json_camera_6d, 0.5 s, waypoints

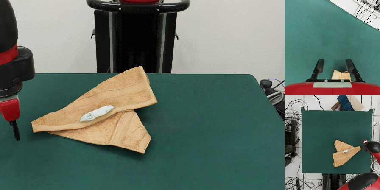R -282 74 697, -3 83 56, -50 -50 71, 42. Camera 516, 3 -83 -56
{"arm": {"position": [-0.282, 0.074, 0.697], "rotation": [-0.863, 0.259, -0.434, -0.504, -0.497, 0.706], "gripper": 0.042}}

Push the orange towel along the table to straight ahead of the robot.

{"arm": {"position": [-0.283, 0.088, 0.707], "rotation": [-0.865, 0.258, -0.431, -0.501, -0.499, 0.707], "gripper": 0.042}}
